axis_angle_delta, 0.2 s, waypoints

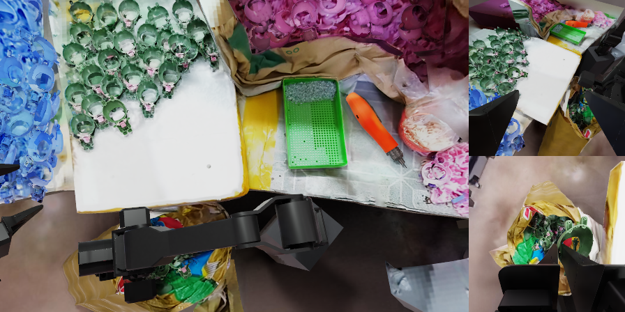R 0 4 85, 0 31 -95, 100 0 0, 4. L 134 137 292, 36 -69 -63, -88 -47 1, 86. Camera -26 -215 905, 26 -4 -96, -15 -99 0

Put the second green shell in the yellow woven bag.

right position: -1.4 1.8 -7.2; rotation: -0.87 -0.04 0.50 4.0; gripper: 0.0
left position: 0.0 0.0 0.0; rotation: -0.85 -0.25 0.46 0.1
